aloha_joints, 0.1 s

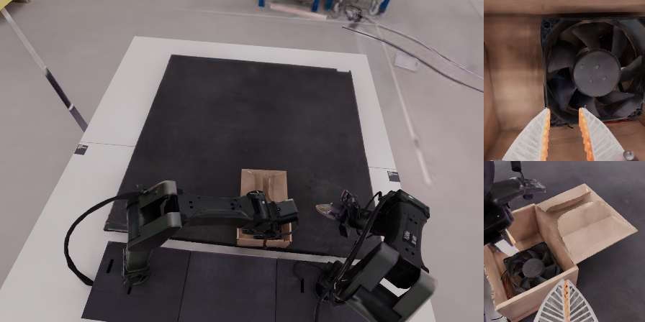R joints -31 71 44 -82 -60 -111, 192 -240 199, 38 80 -46, 90 -43 -1, 0. L joints -69 111 77 -47 -11 -72, 164 -74 75, 22 -8 -97, 3 -100 8, 20. Camera -99 -18 885, 53 2 -85, 8 -100 3
[-1.207, 1.943, 1.344, -0.816, -0.188, -1.252, 0.22, -0.540, 1.243, 0.768, -1.437, -1.054, -1.943, 0.00]

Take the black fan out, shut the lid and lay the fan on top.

[-1.201, 1.932, 1.348, -0.812, -0.211, -1.250, 0.22, -0.540, 1.243, 0.768, -1.437, -1.054, -1.943, 0.00]
